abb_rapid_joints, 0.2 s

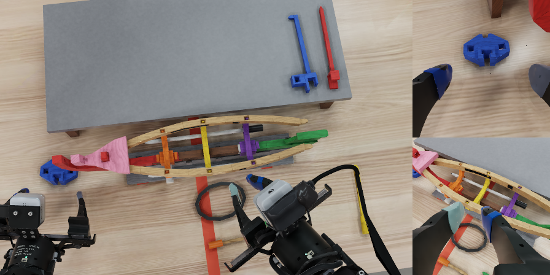R joints -14 41 -45 114 23 -22 2, 233 -48 168, 78 45 -43, 50 -87 -1, 21. L joints -4 -47 57 65 -58 9 -28, 276 249 42, 84 -12 -52, -17 -98 -4, 80. Camera 130 14 824, 26 -3 -97, -12 -99 0
T_ROB_R: MoveAbsJ [-13.9,40.6,-44.6,114.2,23.0,-22.4,2.2], vmax, fine, tool0;
T_ROB_R: g_MoveTo 21.5;
T_ROB_L: MoveAbsJ [-4.3,-46.6,57.2,64.7,-58.4,9.1,-28.0], vmax, fine, tool0;
T_ROB_L: g_MoveTo 80.4;

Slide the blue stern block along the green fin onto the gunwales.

T_ROB_R: g_MoveTo 21.8;
T_ROB_L: MoveAbsJ [-4.9,-43.8,56.6,60.4,-58.9,7.4,-30.0], vmax, fine, tool0;
T_ROB_L: g_MoveTo 81.7;
